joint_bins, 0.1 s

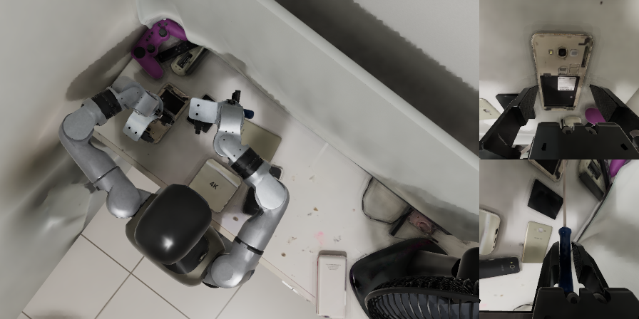R joints -111 -14 66 16 6 54 75, 303 97 141, 25 26 -93, 83 43 35, 17. L joints 88 118 87 -2 38 -65 -40, 196 256 26, 6 2 -100, -3 100 2, 81. Camera 113 -88 1372, 9 7 -99, 60 -80 0

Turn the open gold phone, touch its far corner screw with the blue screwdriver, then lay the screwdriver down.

118 149 133 153 125 119 127 0 124 113 131 123 140 126 140 255
